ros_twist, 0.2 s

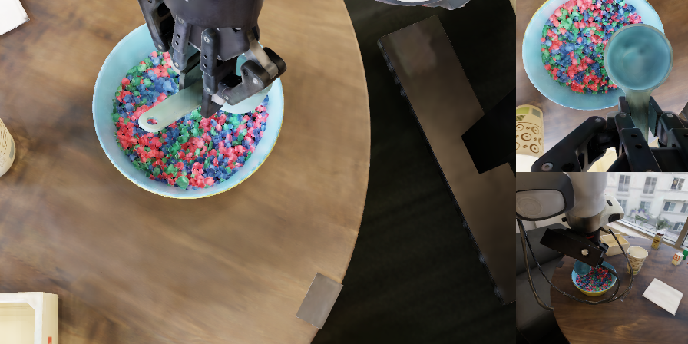R 554 38 154, 24 32 -92, -51 85 16, 21. Camera 571 235 816, -6 -18 -98, -95 31 0

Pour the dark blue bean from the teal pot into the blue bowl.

twist: {linear: {x: 0.034, y: 0.134, z: -0.009}, angular: {x: -0.51, y: 0.30, z: 0.38}}
gripper: {position: 0.000}
